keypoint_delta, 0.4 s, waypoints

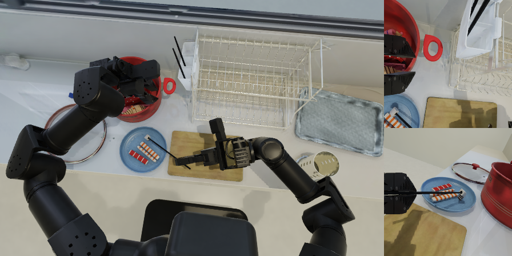R -49 932 152, -83 55 -5, 51 80 33, 5. L -141 830 384, 31 94 17, 7 16 -98, 28. Camera 1019, 0 96 29, 100 0 0

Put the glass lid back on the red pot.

R500500500504504503498496499 L506543440468504475496515440
